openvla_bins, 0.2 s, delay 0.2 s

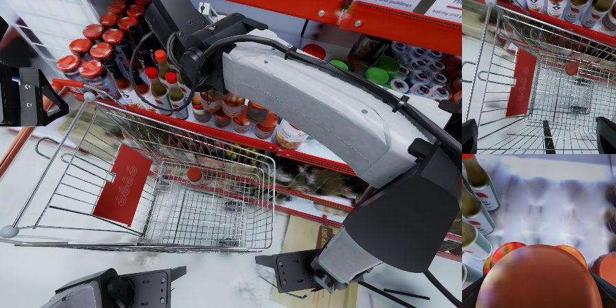R -27 -190 463, 10 -38 92, 99 15 -4, 64. L -294 -67 288, -9 -5 99, 100 -3 9, 87. Camera 562, 5 -45 -89

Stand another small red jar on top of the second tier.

129 125 133 128 129 131 105 128 128 128 128 128 128 225
